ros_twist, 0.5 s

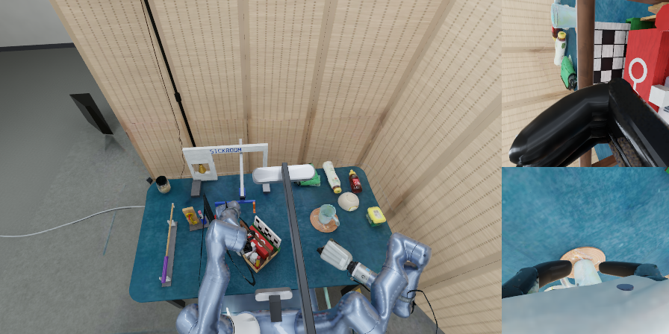R 273 -257 204, 42 0 -91, 44 87 20, 27, tips -6 96 116, -23 116 144, -25 79 89, -39 79 74, -58 82 68. L 372 57 183, 57 -69 -44, -28 34 -90, 14, tips 2 99 116, 24 111 141, 24 77 86, 39 75 74, 56 75 66. Camera -57 62 1249, 62 -1 -79, -5 -100 -3

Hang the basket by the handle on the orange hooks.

right_twist: {linear: {x: 0.000, y: 0.000, z: 0.000}, angular: {x: 0.00, y: 0.00, z: 0.00}}
right_gripper: {position: 0.032}
right_thumb: {thumb_x: 0.000, thumb_y: 0.000, thumb_z: 0.000}
right_index: {index_x: 0.000, index_y: 0.000, index_z: 0.000}
right_middle: {middle_x: 0.000, middle_y: 0.000, middle_z: 0.000}
right_ring: {ring_x: 0.000, ring_y: 0.000, ring_z: 0.000}
right_little: {little_x: 0.000, little_y: 0.000, little_z: 0.000}
left_twist: {linear: {x: 0.048, y: 0.046, z: -0.001}, angular: {x: 0.00, y: 0.00, z: 0.70}}
left_gripper: {position: 0.000}
left_thumb: {thumb_x: 0.000, thumb_y: 0.000, thumb_z: 0.000}
left_index: {index_x: 0.000, index_y: 0.000, index_z: 0.000}
left_middle: {middle_x: 0.000, middle_y: 0.000, middle_z: 0.000}
left_ring: {ring_x: 0.000, ring_y: 0.000, ring_z: 0.000}
left_little: {little_x: 0.000, little_y: 0.000, little_z: 0.000}
